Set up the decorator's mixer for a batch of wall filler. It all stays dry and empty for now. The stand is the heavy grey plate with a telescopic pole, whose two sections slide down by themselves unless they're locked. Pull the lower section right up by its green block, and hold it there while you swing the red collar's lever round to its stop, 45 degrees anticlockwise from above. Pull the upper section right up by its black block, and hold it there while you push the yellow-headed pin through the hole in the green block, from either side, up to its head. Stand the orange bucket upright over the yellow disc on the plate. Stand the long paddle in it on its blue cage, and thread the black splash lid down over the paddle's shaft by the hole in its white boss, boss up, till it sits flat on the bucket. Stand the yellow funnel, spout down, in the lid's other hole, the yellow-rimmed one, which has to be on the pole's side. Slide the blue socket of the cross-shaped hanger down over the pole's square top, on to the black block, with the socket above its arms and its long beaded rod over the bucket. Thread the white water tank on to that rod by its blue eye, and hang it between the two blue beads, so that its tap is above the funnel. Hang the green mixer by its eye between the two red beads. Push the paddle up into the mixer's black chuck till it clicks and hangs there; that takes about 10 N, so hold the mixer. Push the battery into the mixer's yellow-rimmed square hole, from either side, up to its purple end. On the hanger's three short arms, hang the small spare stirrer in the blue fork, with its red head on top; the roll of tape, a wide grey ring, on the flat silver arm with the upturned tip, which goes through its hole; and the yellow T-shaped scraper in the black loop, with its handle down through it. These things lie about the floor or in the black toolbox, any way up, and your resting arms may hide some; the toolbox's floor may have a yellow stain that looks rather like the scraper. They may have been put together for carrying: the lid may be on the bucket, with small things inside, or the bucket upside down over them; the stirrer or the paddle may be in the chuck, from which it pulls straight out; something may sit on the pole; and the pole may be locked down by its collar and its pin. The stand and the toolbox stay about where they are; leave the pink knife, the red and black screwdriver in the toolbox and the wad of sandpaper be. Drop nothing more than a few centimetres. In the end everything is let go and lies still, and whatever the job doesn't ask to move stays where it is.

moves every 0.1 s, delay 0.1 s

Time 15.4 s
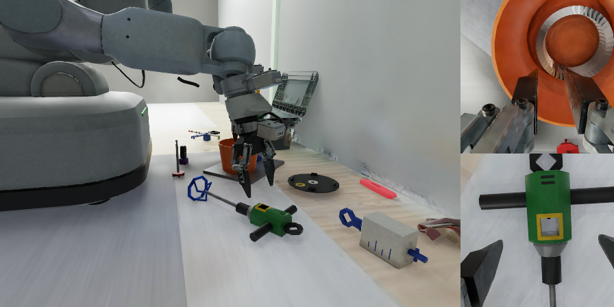C516 R517562389518597484435500424083e415478382 L506553483502599511510511401021e455467548

L505502504503503502500
L502501502
hold
hold
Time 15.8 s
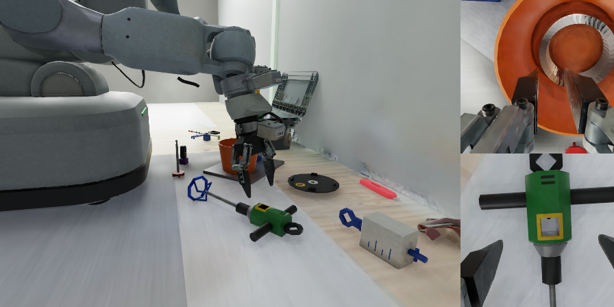C516 R517562389518597484435500424083e415478382 L508554483500599515506515401021e462462547

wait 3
R500509499 L500511502
R501518498 L500522505
R501525497e513496482 L498529508e506495500
R502528496499500501500e517495478 L497529507e510493499
